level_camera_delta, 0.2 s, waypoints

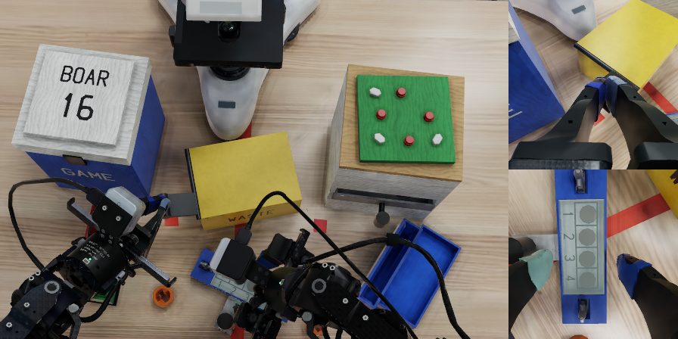R -5 872 136, -42 88 20, 44 0 90, 57. L -118 789 230, 55 42 72, 79 0 -61, 0. Camera 903, 0 94 33, 100 0 0

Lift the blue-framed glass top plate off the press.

R499506499500499500501 L500500500500500500500
